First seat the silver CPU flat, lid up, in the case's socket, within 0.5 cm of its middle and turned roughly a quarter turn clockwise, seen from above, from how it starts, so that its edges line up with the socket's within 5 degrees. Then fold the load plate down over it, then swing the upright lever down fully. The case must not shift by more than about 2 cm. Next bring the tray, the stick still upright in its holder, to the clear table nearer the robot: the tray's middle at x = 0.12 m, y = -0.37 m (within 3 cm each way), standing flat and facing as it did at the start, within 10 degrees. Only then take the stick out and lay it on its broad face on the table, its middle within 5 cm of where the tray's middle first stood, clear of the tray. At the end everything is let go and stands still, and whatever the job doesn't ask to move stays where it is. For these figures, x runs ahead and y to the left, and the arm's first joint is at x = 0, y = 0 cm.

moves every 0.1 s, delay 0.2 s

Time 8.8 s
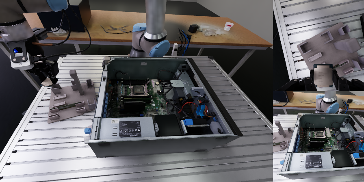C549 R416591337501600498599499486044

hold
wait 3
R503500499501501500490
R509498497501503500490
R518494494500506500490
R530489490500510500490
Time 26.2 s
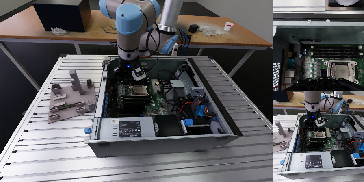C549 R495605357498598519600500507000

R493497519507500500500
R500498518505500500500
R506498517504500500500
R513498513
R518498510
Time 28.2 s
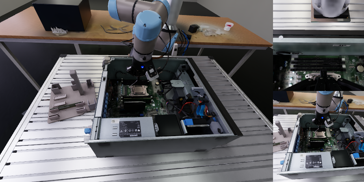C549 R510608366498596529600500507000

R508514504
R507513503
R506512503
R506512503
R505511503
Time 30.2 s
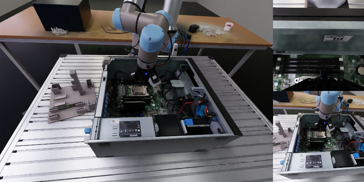C549 R514617367498596529600500507000

R501505502
R502505502
R502504502
R501503502
R501503502
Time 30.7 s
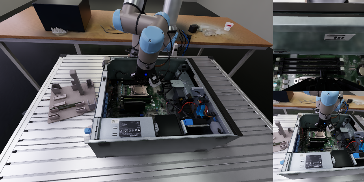C549 R514618367498596529600500507000

R501502501
R501502501
hold
hold
hold
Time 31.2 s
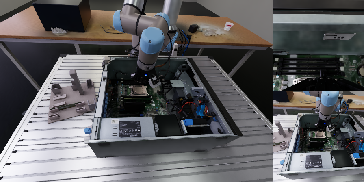C549 R515619367498596529600500507000

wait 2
R500494498497500500540
R500489496494500500540
R500484494492500500540
R500480492490500500540
R500478491489500499540
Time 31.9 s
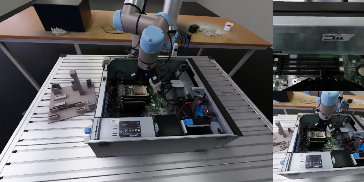C549 R515618367498596527600500507006

R500478490488500499531
R500483493491500499517
R500488495494500500518
R500493497496500500507
R499496498
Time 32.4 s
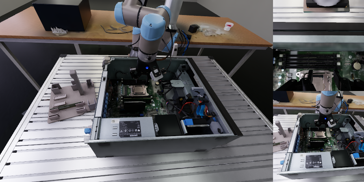C549 R515612365499599517600500507054

R499498499
hold
hold
hold
hold
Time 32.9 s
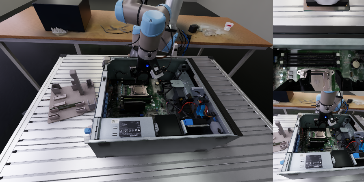C549 R515611364499599515600500507057

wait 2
R491490493500506500500
R467464479498521501500
R436427467496541503500
R408393464494558504500
R421406473495550504500
R418398484495552504500
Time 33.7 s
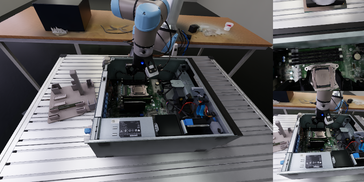C549 R508604360500599513600501491057

R434414495496543503500
R453436499497532502500
R470458501498521501500
R484477501499511501500
R492488500499506500500
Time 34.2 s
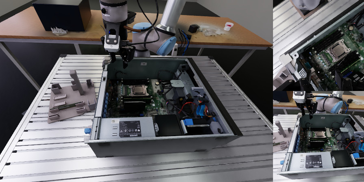C549 R486577355502600508583503445057

R496494500
R498497500
R499498500
hold
hold
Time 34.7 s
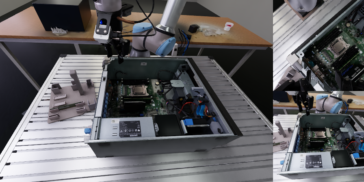C549 R483572355502600507579502439057

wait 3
R487504495500504501500
R453511487499516501500
R407523481497532502500
R365534483495545503500
R382530488496539503500
R375535498496541503500
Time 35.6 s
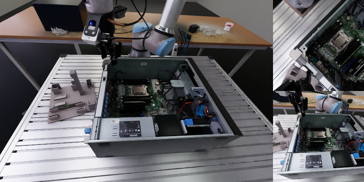C549 R473574352502600505571502430057

R395531505497534503500
R423524506498525502500
R450516505498516501500
R473509504499509500500
R486505502499504500500
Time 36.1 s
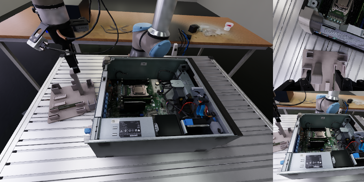C549 R438584351500600501538501407057

R493502501
R497501500
hold
hold
hold
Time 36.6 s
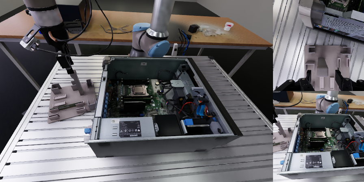C549 R434585351500600500534500406057

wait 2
R501511500
R502530501
R503541501
R503537502
R503527502
R502516501
R501509501
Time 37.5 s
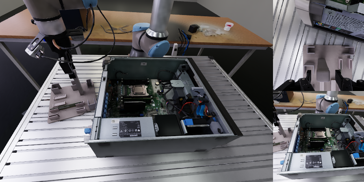C549 R434592351500600500534500406057

R501505501
R501503501
R501502501
hold
hold
